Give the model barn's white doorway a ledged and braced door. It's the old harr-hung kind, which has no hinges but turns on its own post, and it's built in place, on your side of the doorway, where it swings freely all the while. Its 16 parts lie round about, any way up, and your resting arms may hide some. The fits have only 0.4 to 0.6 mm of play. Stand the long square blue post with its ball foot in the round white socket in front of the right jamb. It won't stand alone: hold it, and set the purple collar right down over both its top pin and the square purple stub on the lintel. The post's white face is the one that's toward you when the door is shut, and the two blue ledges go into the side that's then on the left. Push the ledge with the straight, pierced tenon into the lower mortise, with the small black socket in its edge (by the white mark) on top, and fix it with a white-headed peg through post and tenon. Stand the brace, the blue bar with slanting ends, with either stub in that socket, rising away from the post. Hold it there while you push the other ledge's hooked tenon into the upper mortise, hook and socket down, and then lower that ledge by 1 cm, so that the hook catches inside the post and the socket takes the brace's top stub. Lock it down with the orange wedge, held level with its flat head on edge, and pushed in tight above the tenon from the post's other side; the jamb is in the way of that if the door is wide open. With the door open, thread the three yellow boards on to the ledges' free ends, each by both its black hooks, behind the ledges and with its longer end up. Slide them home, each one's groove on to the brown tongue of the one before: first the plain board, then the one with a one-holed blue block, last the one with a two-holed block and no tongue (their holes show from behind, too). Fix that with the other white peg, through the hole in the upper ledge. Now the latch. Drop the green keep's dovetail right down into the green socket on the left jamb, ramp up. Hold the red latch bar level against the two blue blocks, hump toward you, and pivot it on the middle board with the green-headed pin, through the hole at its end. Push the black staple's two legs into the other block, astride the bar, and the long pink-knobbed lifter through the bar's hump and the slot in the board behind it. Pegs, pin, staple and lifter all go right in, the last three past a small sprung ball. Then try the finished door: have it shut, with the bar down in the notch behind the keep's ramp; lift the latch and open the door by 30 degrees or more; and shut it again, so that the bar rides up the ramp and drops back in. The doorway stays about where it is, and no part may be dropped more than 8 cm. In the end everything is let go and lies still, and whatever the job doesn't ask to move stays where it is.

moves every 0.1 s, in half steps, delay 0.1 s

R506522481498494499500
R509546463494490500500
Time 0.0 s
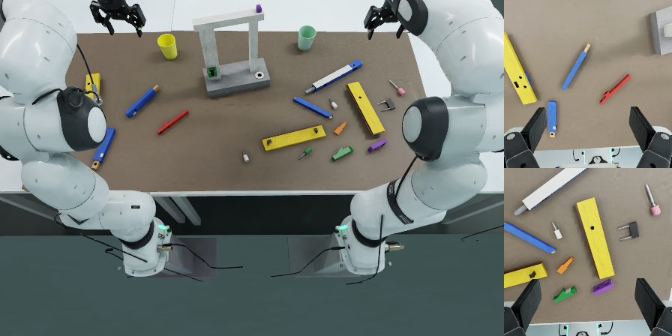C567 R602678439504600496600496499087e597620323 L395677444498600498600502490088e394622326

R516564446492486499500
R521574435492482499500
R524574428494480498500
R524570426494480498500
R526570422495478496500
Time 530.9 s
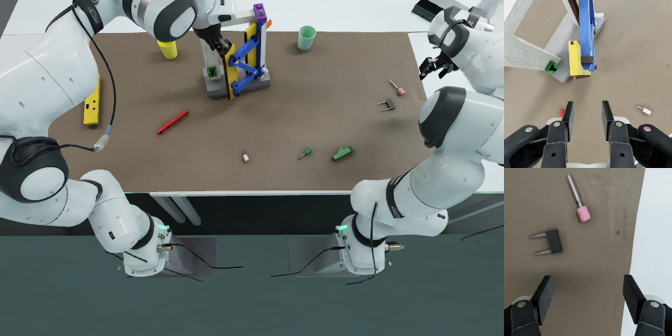C567 R660715432499600510600500508069e606621323 L470670421514595527575507434034e386620310

L521514539496494483500
L522512542497496486500
L522512542496498488500
L522512542498498490500
L523510540497500492500
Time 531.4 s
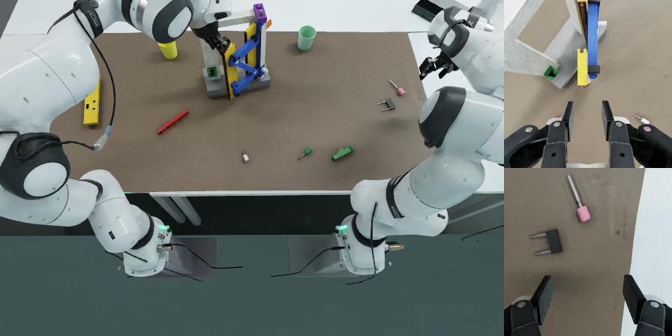C567 R660715432499600509600500508069e606621323 L470673425518594527577504436034e387620311

L523508538497500492500
L523506538498500490500
L523504540498500490500
L521500537497500492500
L521498533497502492500
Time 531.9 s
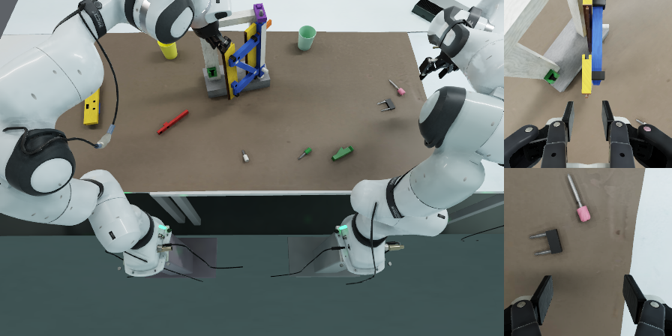C567 R660715432499600509600500508069e606621323 L471675428519594527577503437034e388620312

L523494529499502493500
L523492527499502493500
L522492526499500493500
L522492526499500493500
L518492525
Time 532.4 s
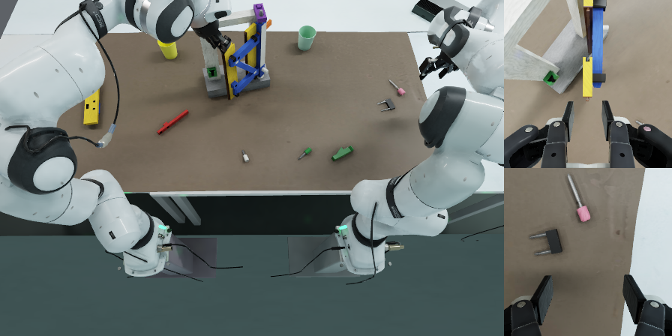C567 R660715432499600509600500508069e606621323 L471675429521594527577501436034e389620313

L514494519
L509496510
L506498502
hold
L498498495
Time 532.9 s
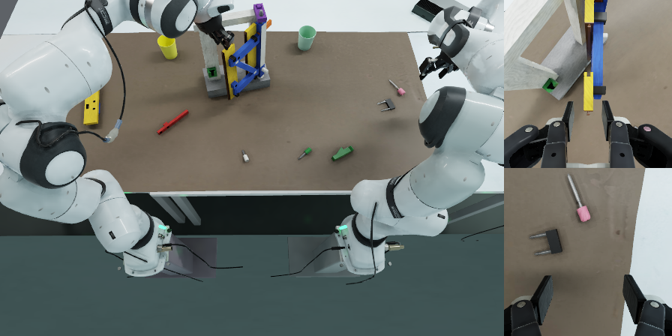C567 R660715432499600509600500508069e606621323 L474674433522594527577500437034e392620315

L497498492
L497498492
L497500492
L497500492
L497500492
L497500492
L497500492
L501516498
L504530502
L506534502
L508538508
L511538511
L512536514
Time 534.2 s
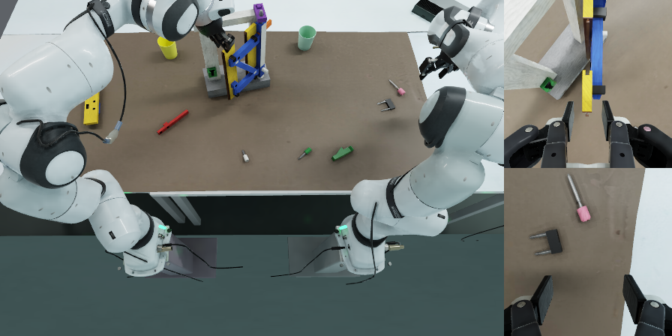C567 R660715432499600510600500508069e606621323 L474678432522594526577500437034e392620315

L511534515
L510532517
L510530517
L510528517
L510528517
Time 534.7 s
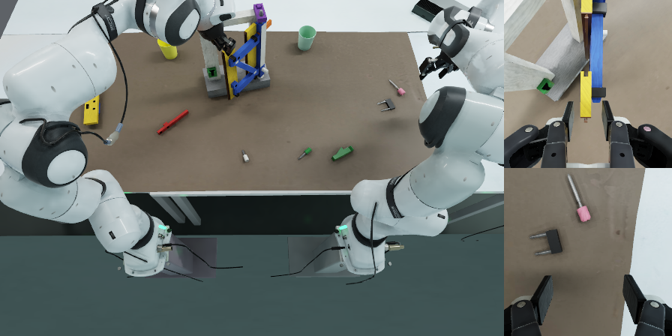C567 R660715432499600510600500508069e606621323 L475681433522594526577499437034e393620316

L510526517
L508524516
L508520516
L507516514
L507514514
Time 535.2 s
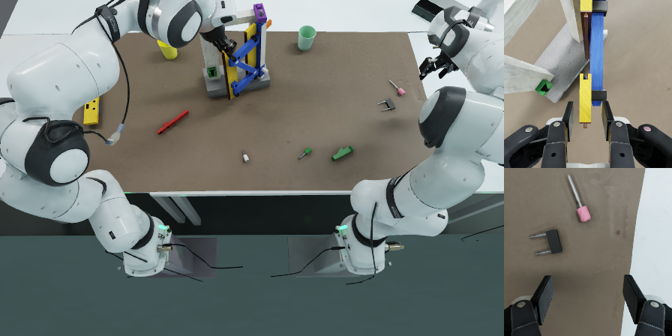C567 R660715432499600510600500508069e606621323 L475683433522594526577499437034e393620316

L505514513
L505514513
L506512511
L503510508
L502504505
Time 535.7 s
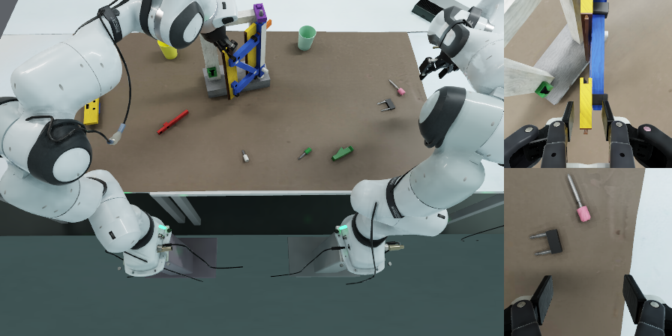C567 R660715432499600510600500508069e606621323 L476684434522594526577500436034e394620317

hold
L497496501
L497494501
L498494499
L500494500
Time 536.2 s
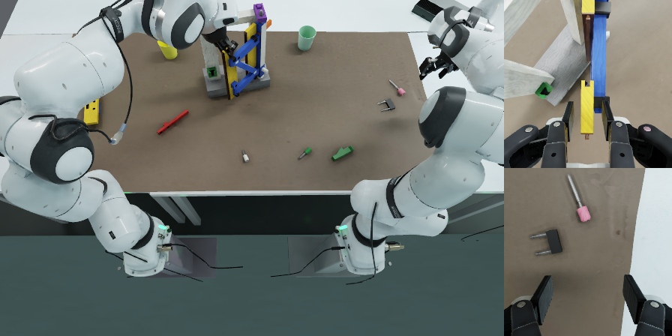C567 R660715432499600510600500508069e606621323 L476685435522594527577500437034e395620317

L501494498
L501494498
L501496498
hold
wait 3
L501500498499502502466
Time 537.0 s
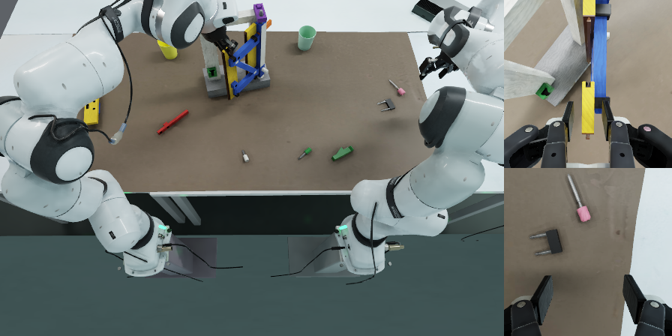C567 R660715432499600510600500508069e606621323 L476685435522594527577500437034e395620317

L501500498499502502466
L499500497499500502466
L499500497497500501483
L498500499497500501487
L498500499500500500487
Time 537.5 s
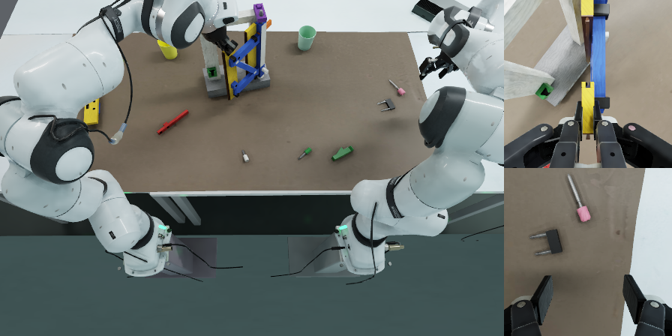C567 R660715432499600510600500508069e606621323 L476685435522594526577500436013e395620317

L499500502500500500487
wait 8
L511500511
L519500523
L526500532
L531502541
L535502545
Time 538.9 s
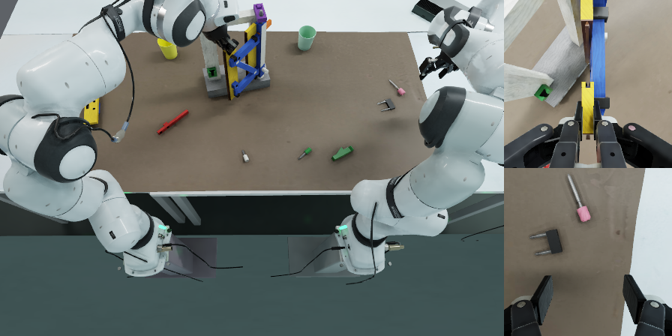C567 R660715432499600510600500508069e606621323 L478685436523594526577499436013e397620319

L537502548
L528502538
L524502536
L523502533
L520502530
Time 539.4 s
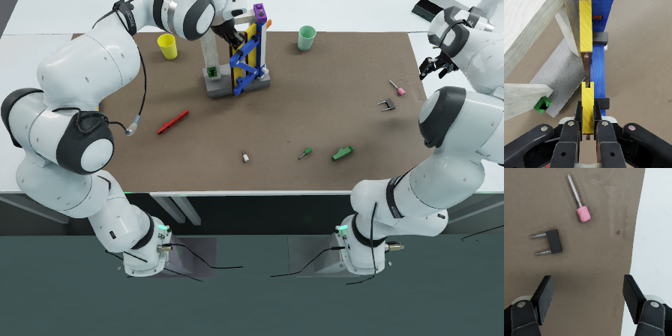C567 R660715432499600510600500508069e606621323 L482684441523594526577499436013e403621323

L515502526
L514502523
L511502520
L511502520
L511502520
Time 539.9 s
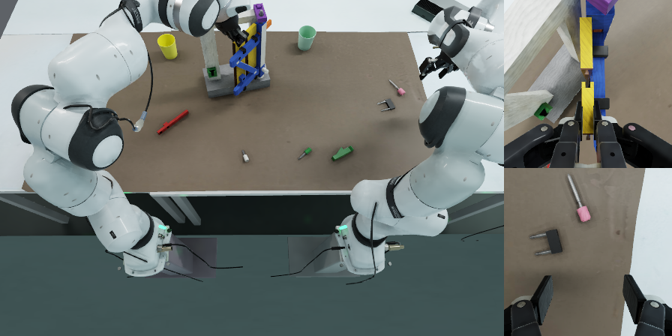C567 R660715432499600510600500508069e606621323 L485684445523594526577499436013e406623325

L511502520
L511502520
L508502516
L505504513
L504504510
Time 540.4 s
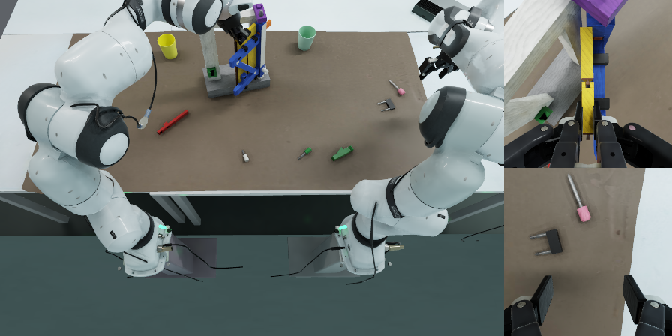C567 R660715432499600510600500508069e606621323 L486684446523594526577499436013e408623327

L503504508
L501504507
L501504507
L501504507
L502504505
L500504504
